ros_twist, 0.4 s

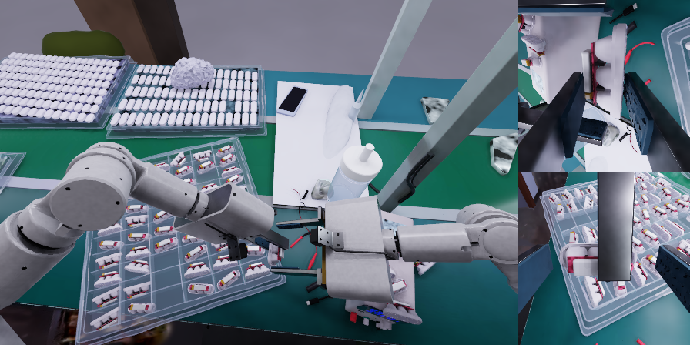R 390 28 175, 12 86 -50, 99 -13 0, 78. L 397 38 171, -9 -70 -71, 7 70 -71, 27. Camera 254 66 635, 56 1 -83, 1 -100 -1

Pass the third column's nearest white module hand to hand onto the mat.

right_twist: {linear: {x: 0.000, y: 0.003, z: -0.006}, angular: {x: 0.02, y: 0.00, z: 0.00}}
right_gripper: {position: 0.045}
left_twist: {linear: {x: 0.002, y: 0.001, z: -0.001}, angular: {x: 0.01, y: -0.01, z: 0.00}}
left_gripper: {position: 0.006}
